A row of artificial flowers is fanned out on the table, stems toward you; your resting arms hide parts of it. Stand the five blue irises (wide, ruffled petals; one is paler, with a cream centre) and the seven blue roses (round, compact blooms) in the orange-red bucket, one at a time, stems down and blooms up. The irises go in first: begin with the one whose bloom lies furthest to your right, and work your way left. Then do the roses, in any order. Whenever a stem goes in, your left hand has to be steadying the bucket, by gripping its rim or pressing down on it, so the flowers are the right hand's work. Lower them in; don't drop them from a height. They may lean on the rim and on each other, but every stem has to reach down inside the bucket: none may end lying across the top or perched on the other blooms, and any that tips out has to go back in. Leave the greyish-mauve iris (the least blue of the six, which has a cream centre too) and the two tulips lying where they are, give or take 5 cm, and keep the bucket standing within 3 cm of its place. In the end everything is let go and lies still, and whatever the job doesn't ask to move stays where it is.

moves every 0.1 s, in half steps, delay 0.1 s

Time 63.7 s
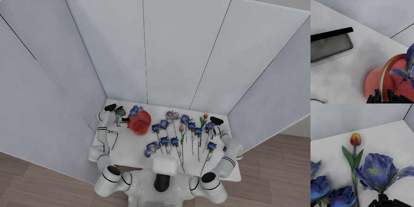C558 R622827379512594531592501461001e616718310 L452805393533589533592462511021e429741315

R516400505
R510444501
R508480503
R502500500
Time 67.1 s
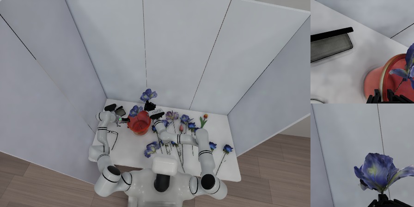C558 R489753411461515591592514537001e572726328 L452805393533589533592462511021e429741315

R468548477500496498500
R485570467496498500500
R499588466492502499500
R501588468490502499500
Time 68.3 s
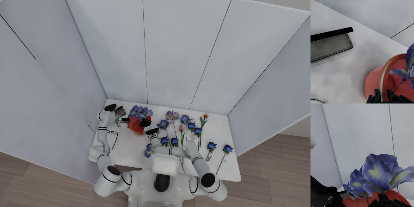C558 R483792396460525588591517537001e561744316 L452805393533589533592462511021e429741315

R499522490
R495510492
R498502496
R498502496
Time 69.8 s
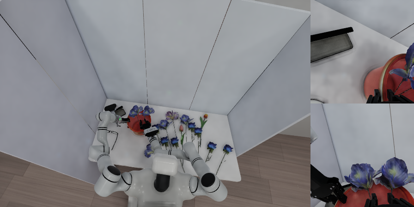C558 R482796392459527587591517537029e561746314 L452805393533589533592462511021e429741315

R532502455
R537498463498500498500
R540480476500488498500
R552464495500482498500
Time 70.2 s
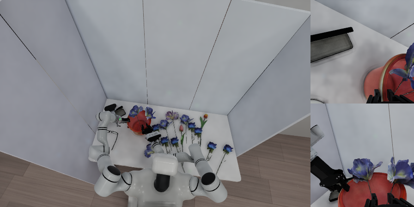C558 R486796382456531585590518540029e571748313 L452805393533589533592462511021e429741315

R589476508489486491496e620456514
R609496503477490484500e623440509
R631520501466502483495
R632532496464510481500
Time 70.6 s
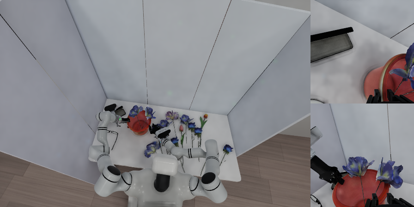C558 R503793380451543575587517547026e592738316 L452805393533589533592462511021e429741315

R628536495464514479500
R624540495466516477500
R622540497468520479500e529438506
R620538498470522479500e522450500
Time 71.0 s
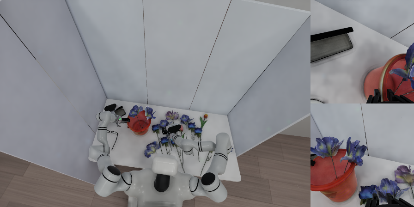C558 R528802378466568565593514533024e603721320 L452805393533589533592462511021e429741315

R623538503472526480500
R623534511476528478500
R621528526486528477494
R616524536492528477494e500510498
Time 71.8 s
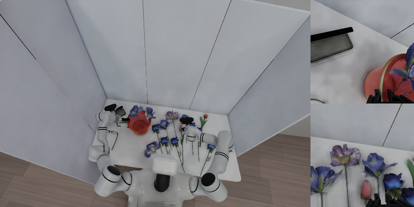C558 R573818385510586550599490498017e602717321 L452805393533589533592462511021e429741315

R504520500494502499500e490522499
R496506498e500516496
hold
hold
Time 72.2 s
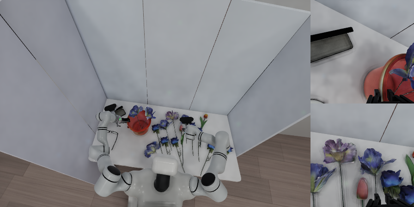C558 R574822385512588546599488496017e600720322 L452805393533589533592462511021e429741315

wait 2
R504512518
R505524536500502498500
R502540546
R496554549
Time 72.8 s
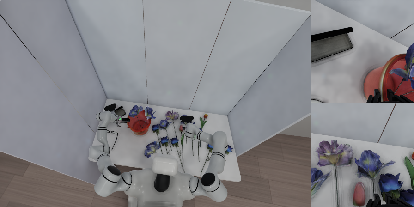C558 R577825390515588546599486495017e597723322 L452805393533589533592462511021e429741315

R497554534e455552496
R492550523e457550492
R495544514
R497536510
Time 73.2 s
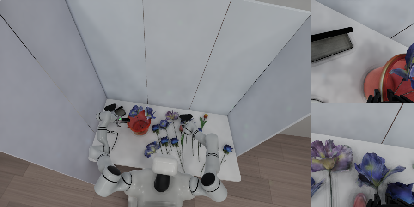C558 R578835398515587546599486496017e588732322 L452805393533589533592462511021e429741315

R491518507500502504482
R488506503500502502483
R492498505502500500492
R494498503
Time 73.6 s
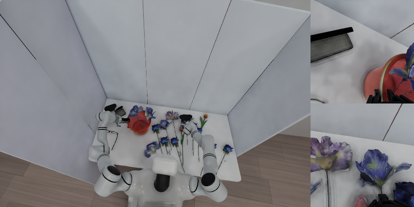C558 R578839399514588546599487494001e584735322 L452805393533589533592462511021e429741315

hold
hold
R500472500
R500446502
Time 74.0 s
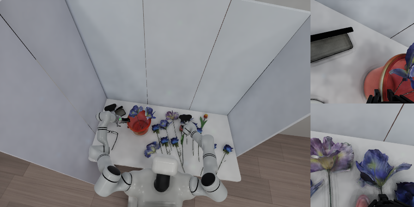C558 R576838398514588546599487495001e585733322 L452805393533589533592462511021e429741315

R511408507
R511384507
R511386511
R511400509
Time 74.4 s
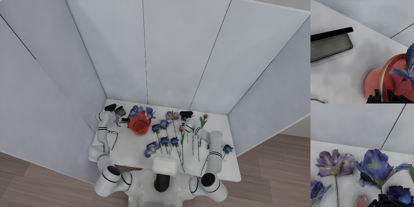C558 R576821398513588546599487495001e593723324 L452805393533589533592462511021e429741315

R506444505
R505478506
hold
hold
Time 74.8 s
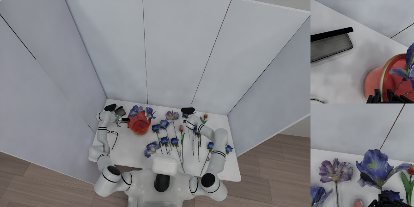C558 R577811399514587546599487495001e597716325 L453805393533589533592462511021e429741315

hold
R476478502506496505500
R450454504515490509500
R421434511525482512500
R405428514529480514500
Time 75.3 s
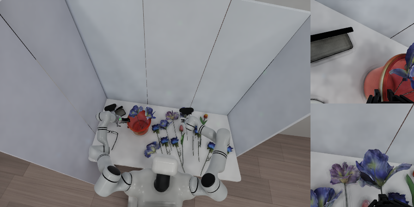C558 R569805399508584553600492499001e599714324 L453805393533589533592462511021e429741315

R393426513531478515500
R393428511531478515500
R392432509531478515500
R388434508532478517500
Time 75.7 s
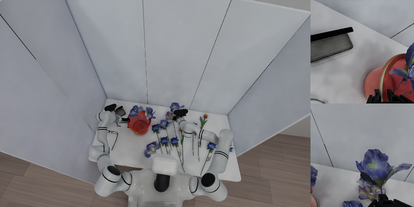C558 R547790402490570570599502513001e601714323 L453805393533589533592462511021e429741315

R382436504530478517500
R382438502530478517500e476532504
R378438501532476517500
R375440499532476517500
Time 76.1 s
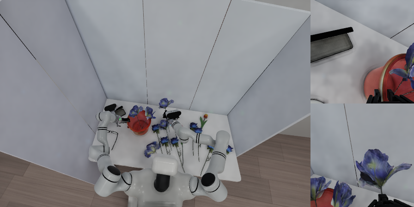C558 R524776404471550581595509529001e598721323 L453805393533589533592462511021e429741315

R373444497530478519500
R375446495530476519500
R373448491532476519500
R373450491532476517500
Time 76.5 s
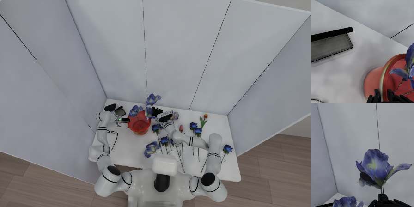C558 R500764404452526584588512546001e589731322 L453805393533589533592462511021e429741315

R372458485530476517500e431548488
R378462483527478516500e424544485
R385472476527478510500
R391482471523480510500
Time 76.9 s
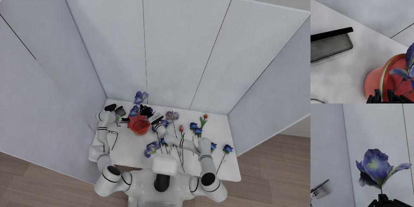C558 R477755403439502579579511561001e577741319 L453805393533589533592462511021e429741315

R427508468514486503500
R453522462508490497500e470498501
R485552463499498492500e494502499
R501566462497502486500
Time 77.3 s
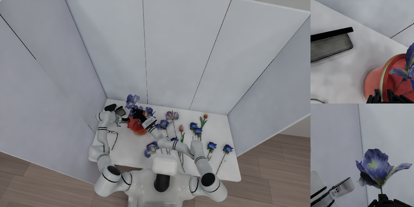C558 R465758398433495574573506568001e567745316 L453805393533589533592462511021e429741315

R508580457491502485500
R510582457491502485500
R510582457491504485500
R508582455491504485500e497508492
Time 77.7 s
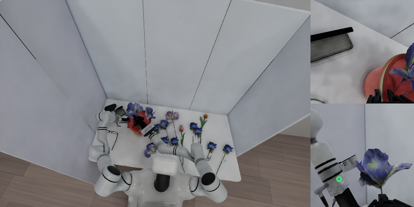C558 R467773390434506575575499566001e568748313 L453805393533589533592462511021e429741315

R504578455489502487500e494504495
R505568461493500487500
R503556468493502491500
R504548474493502493500
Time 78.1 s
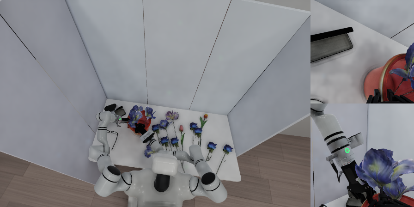C558 R468788382437517575576495565000e568750311 L453805393533589533592462511021e429741315

R500536478495500494500
R500532480495500494500
R499518486
R497508492
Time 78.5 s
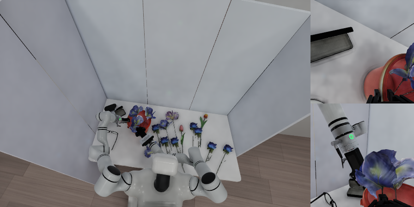C558 R469795378438522576576493564000e567752308 L453805393533589533592462511021e429741315

R496502496
R496502496
R495500494
R495500494
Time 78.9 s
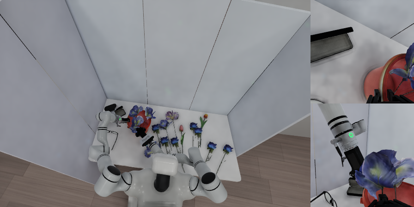C558 R469796378439522576576494564000e567752308 L453805393533589533592462511021e429741315

R496500496
hold
hold
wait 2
R500500498500500500540
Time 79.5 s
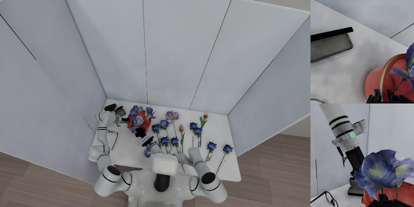C558 R469796378438522575576494564000e567753308 L453805393533589533592462511021e429741315

R502500498500500500540
R504500500500500500531
R506500501502502500512
R508500501
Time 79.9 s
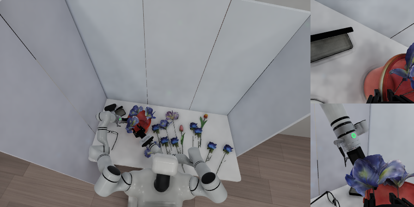C558 R468796377438522575576494565038e567753308 L453805393533589533592462511021e429741315

R508500499
R522500480498500498500
R539502462496500496500
R557508461495504494500
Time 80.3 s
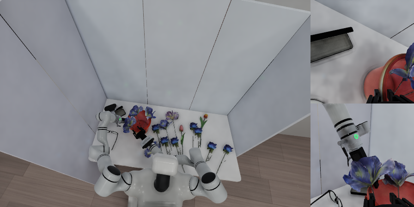C558 R470795373437523574575494566039e570753307 L453805393533589533592462511021e429741315

R561508463495504494500e558516471
R573512486483508491500e563504480
R589520508473514488500
R605526525465520487500
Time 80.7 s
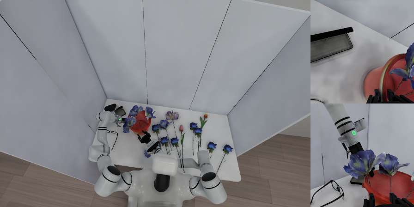C558 R481797366440533573577496564039e581754305 L453805393533589533592462511021e429741315

R609528531460520483500
R610524537458520482495
R606524537458518482495
R601524533458518484494
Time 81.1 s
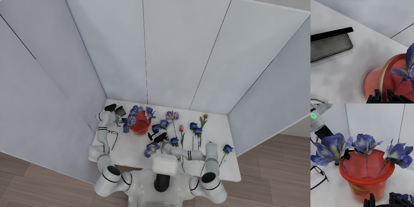C558 R501803371454559566584506553037e591742313 L453805393533589533592462511021e429741315

R597522532460520483500
R590526522462522481493
R586532515464522479494
R583544509466524477492
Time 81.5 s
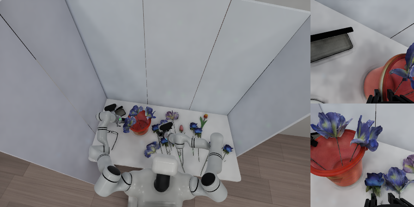C558 R520810374472582550592508539030e593727323 L453805393533589533592462511021e429741315

R581552507470524477494
R554546501476516482495
R532538497481512488500
R512520499492506495500
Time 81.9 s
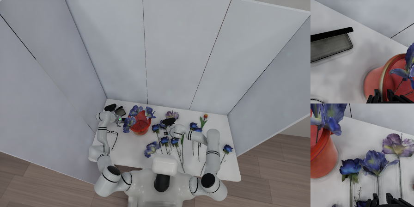C558 R534819376490593536597501524023e588722326 L453805393533589533592462511021e429741315

R502506498
hold
R504500500
R504500498
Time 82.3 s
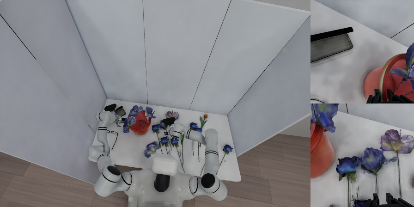C558 R535821376492594534597501522023e586723327 L453805393533589533592462511021e429741315

hold
R504500502
R504500502
hold
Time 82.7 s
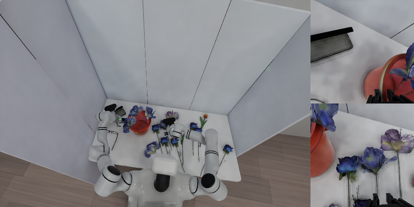C558 R535821375492594534597500522023e586723327 L453805393533589533592462511021e429741315

hold
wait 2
R498512518
R495526535
R485544537498500500500
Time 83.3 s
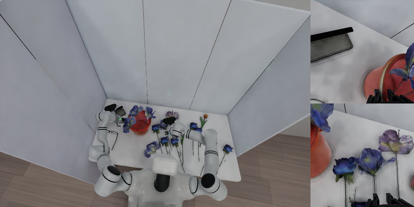C558 R536823378493594534598499522023e584724326 L453805393533589533592462511021e429741315

R477558536
R478558524
R477552512
R481542508
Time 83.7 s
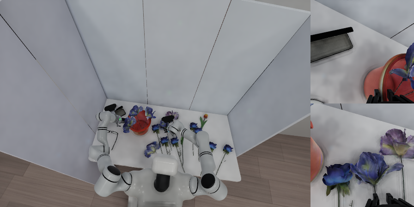C558 R536834386494594533598498522023e574731325 L453805393533589533592462511021e429741315

R483534508
R484520501500500502477
R486506497500500502477
R490498499500500502488
